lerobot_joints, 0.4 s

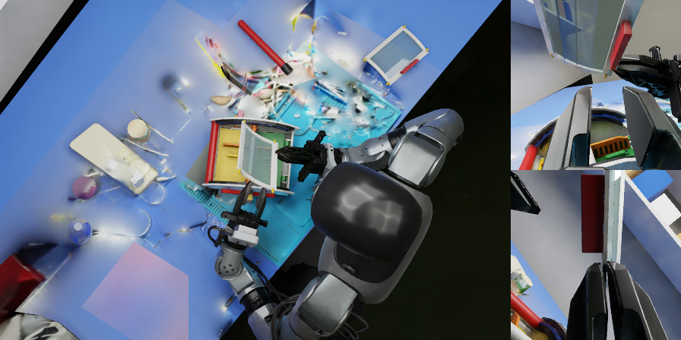R joints -3 -43 49 -22 -46 -1 -50, 210 -58 175, 77 48 42, -5 -61 79, 3. L joints -16 36 -30 8 -42 -44 -58, 212 21 159, 18 -92 34, -94 -26 -22, 22. Camera 130 154 1206, 10 -15 -98, -84 -55 0
{"right_j1.pos": -2.9, "right_j2.pos": -42.9, "right_j3.pos": 48.5, "right_j4.pos": -21.5, "right_j5.pos": -46.1, "right_j6.pos": -0.8, "right_j7.pos": -50.5, "right_grip.pos": 4, "left_j1.pos": -15.6, "left_j2.pos": 35.8, "left_j3.pos": -30.3, "left_j4.pos": 7.7, "left_j5.pos": -42.4, "left_j6.pos": -43.9, "left_j7.pos": -58.0, "left_grip.pos": 27}

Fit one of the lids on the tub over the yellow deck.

{"right_j1.pos": -2.9, "right_j2.pos": -42.9, "right_j3.pos": 48.5, "right_j4.pos": -21.5, "right_j5.pos": -46.1, "right_j6.pos": -0.8, "right_j7.pos": -50.5, "right_grip.pos": 0, "left_j1.pos": -16.4, "left_j2.pos": 29.5, "left_j3.pos": -30.7, "left_j4.pos": 13.1, "left_j5.pos": -40.9, "left_j6.pos": -50.9, "left_j7.pos": -60.8, "left_grip.pos": 28}
